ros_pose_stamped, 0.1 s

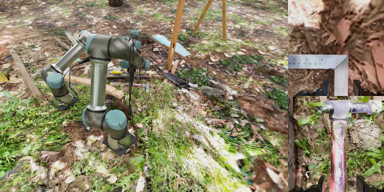R 506 23 73, -2 1 -100, -81 -58 1, 55. L 865 276 34, 1 0 -100, 99 -17 1, 44. Camera -418 -825 1040, 59 45 -67, 61 -79 0
right_pose: {position: {x: 0.5061, y: 0.0226, z: 0.0731}, orientation: {x: 0.889, y: -0.457, z: -0.008, w: 0.001}}
right_gripper: {position: 0.0547}
left_pose: {position: {x: 0.8654, y: 0.2761, z: 0.0338}, orientation: {x: 0.765, y: 0.644, z: 0.003, w: 0.002}}
left_gripper: {position: 0.0437}

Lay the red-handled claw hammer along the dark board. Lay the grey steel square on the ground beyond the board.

right_pose: {position: {x: 0.5078, y: 0.0229, z: 0.0773}, orientation: {x: 0.889, y: -0.458, z: -0.007, w: -0.001}}
right_gripper: {position: 0.0554}
left_pose: {position: {x: 0.8647, y: 0.2766, z: 0.0383}, orientation: {x: 0.765, y: 0.644, z: 0.003, w: -0.003}}
left_gripper: {position: 0.0441}
